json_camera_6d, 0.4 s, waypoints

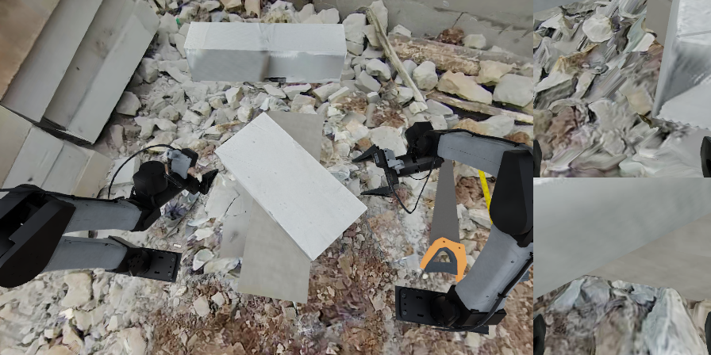R 276 -3 718, -87 26 42, -12 -94 32, 98. L -200 -41 764, 51 -53 68, 84 49 -25, 98. Camera 831, -7 -33 -94
{"right": {"position": [0.276, -0.003, 0.718], "rotation": [-0.482, -0.226, -0.846, -0.125, -0.939, 0.321], "gripper": 0.098}, "left": {"position": [-0.200, -0.041, 0.764], "rotation": [0.199, -0.693, -0.693, 0.835, 0.490, -0.250], "gripper": 0.098}}

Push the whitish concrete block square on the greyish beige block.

{"right": {"position": [0.270, 0.001, 0.709], "rotation": [-0.439, -0.264, -0.859, -0.129, -0.927, 0.351], "gripper": 0.098}, "left": {"position": [-0.197, -0.043, 0.759], "rotation": [0.199, -0.677, -0.709, 0.828, 0.503, -0.248], "gripper": 0.098}}
